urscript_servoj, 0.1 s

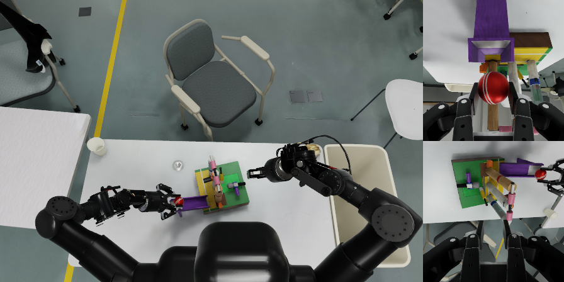R joints 130 -42 -34 99 -3 39 -24, 342 -96 395, 14 42 -89, -25 89 38, 30. L joints -86 57 38 -105 116 8 -16, 281 179 187, 20 -68 -71, 96 28 1, 42. Camera 28 29 1372, 41 3 -91, 6 -100 0
servoj([2.2635, -0.7404, -0.5945, 1.7363, -0.0578, 0.6849, -0.4117]) # right
rq_move(167) # right
servoj([-1.5092, 0.9883, 0.6663, -1.8405, 2.0223, 0.1447, -0.2855]) # left
rq_move(132) # left

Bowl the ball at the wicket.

servoj([-1.5023, 0.9869, 0.6671, -1.8389, 2.0235, 0.1499, -0.2839]) # left
rq_move(255) # left
